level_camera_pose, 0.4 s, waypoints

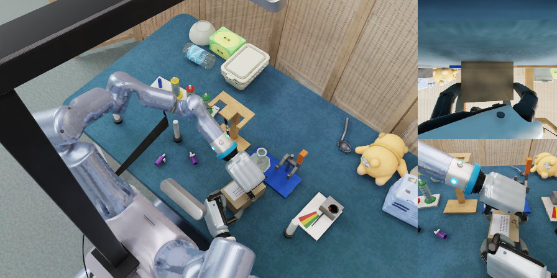R 67 1152 453, 64 34 69, -74 0 68, 83, tips 4 51 133, 5 151 140, -7 87 84, -25 86 81, -44 91 80. L 112 1129 493, 7 100 5, 61 0 -79, 82, tips -1 47 137, -1 145 146, 11 83 87, 29 84 82, 48 90 80. Camera 1196, 0 86 51, 100 0 0
R517788363564534569426500568083t500500500i500500500m500500500r500500500l500500500 L528782373507600505561500421082t500500500i500500500m500500500r500500500l500500500

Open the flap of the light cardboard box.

R517788363564535569427499568072i500501500 L528780373518598489560480422072t500499500
